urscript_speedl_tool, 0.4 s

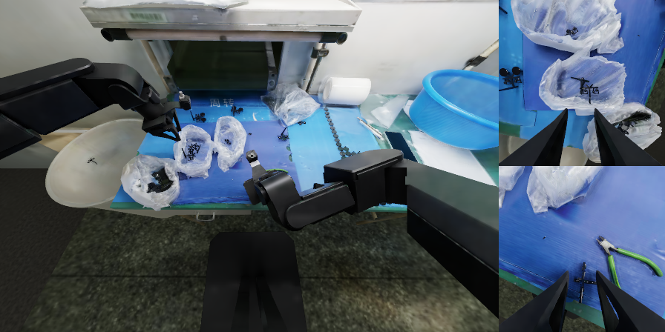R 26 440 175, -19 89 41, 90 -1 44, 41. L -235 346 317, 23 97 5, 19 1 -98, 39. Base. Camera 469, 0 87 49, 100 0 0

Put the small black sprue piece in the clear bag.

speedl(in_tool([0.004, -0.002, 0.002, 0.03, 0.00, 0.03]), a=5) # right
rq_move(255) # right
speedl(in_tool([-0.109, -0.079, -0.092, 0.22, 0.50, -0.37]), a=5) # left
rq_move(154) # left
set_base([0.000, 0.000, 0.000])
